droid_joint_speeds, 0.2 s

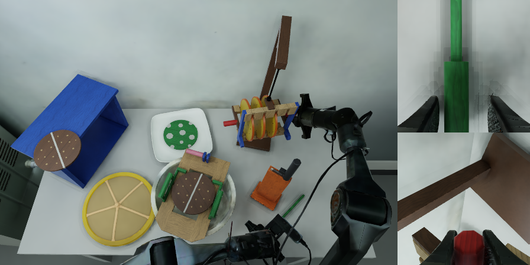R joints -15 114 -94 46 49 36, 522 -307 188, 61 40 -69, -71 -11 -69, 17. L joints -77 134 -105 12 47 -35, 149 -208 14, 22 -23 -95, -75 -66 -2, 33. Camera -2 -11 944, 51 2 -86, 0 -100 -2

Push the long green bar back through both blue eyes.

[0.00, 0.00, 0.00, 0.00, 0.00, 0.00, 1.00, 0.00, 0.03, -0.01, 0.00, -0.02, 0.00, 0.66]
